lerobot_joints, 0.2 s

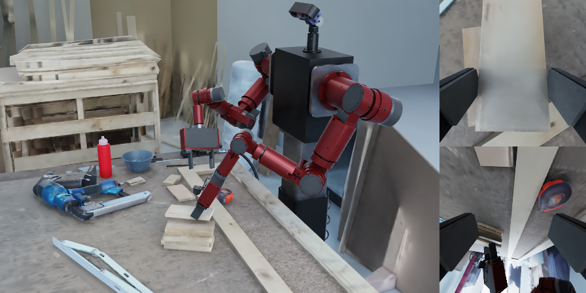R joints 147 -113 54 62 35 -93 -44, 434 -51 153, 9 46 -88, -99 -7 -14, 78. L joints -112 -100 122 -94 -1 88 -3, 538 230 114, 43 -25 -87, -52 -86 -1, 73. Camera 990 1675 893, -32 -88 -34, -94 34 0
{"right_j1.pos": 146.7, "right_j2.pos": -113.3, "right_j3.pos": 54.2, "right_j4.pos": 62.3, "right_j5.pos": 34.7, "right_j6.pos": -93.5, "right_j7.pos": -43.6, "right_grip.pos": 100, "left_j1.pos": -111.8, "left_j2.pos": -100.4, "left_j3.pos": 122.1, "left_j4.pos": -94.0, "left_j5.pos": -1.0, "left_j6.pos": 88.2, "left_j7.pos": -3.4, "left_grip.pos": 94}

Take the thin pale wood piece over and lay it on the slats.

{"right_j1.pos": 146.7, "right_j2.pos": -113.3, "right_j3.pos": 54.2, "right_j4.pos": 62.3, "right_j5.pos": 34.7, "right_j6.pos": -93.5, "right_j7.pos": -43.6, "right_grip.pos": 100, "left_j1.pos": -111.2, "left_j2.pos": -99.1, "left_j3.pos": 119.1, "left_j4.pos": -94.9, "left_j5.pos": 1.5, "left_j6.pos": 88.1, "left_j7.pos": -7.7, "left_grip.pos": 85}
